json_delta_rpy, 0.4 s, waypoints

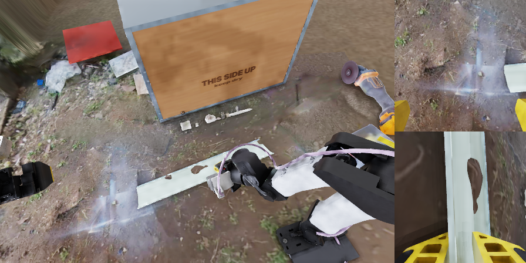R 271 -110 24, 58 52 -62, 72 2 69, 16. L 271 351 318, 46 1 -89, 1 -100 0, 92. Camera 5 -17 708, 56 -9 -82, -29 -95 -9

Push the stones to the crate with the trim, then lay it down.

{"right": {"position": {"x": -11.8, "y": -8.7, "z": 17.1}, "rotation": {"roll": 0.4, "pitch": -1.0, "yaw": 0.6}, "grip": 0.30}, "left": {"position": {"x": -0.1, "y": 0.0, "z": -0.2}}}
